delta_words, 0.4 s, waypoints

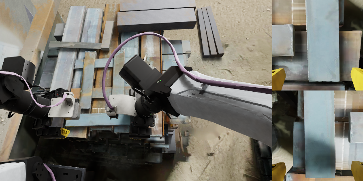R -37 524 149, -41 91 -3, -2 2 100, 82. L -242 530 155, 38 92 1, 0 1 -100, 84. Camera 554, -5 91 41, 100 5 0

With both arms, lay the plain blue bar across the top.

R right 1 down 6 away 1 cw 1 tipright 1 open 1 L right 6 up 4 near 5 tipnear 1 tipright 2 open 1
